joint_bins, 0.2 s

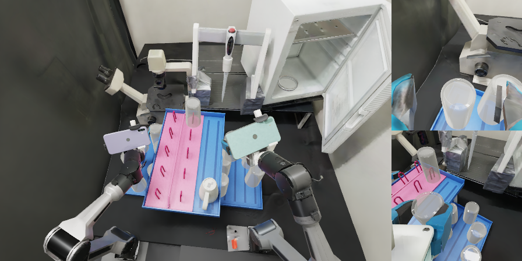R joints 24 51 -77 0 66 137, 271 -161 332, 77 25 -59, 33 -94 3, 56. L joints -24 71 -47 80 40 39, 431 248 174, 88 21 -42, 24 -97 0, 90. Camera -124 -20 993, 56 -1 -83, -4 -100 -1

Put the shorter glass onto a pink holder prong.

145 163 92 124 127 138 32 128 128 128 128 128 128 199
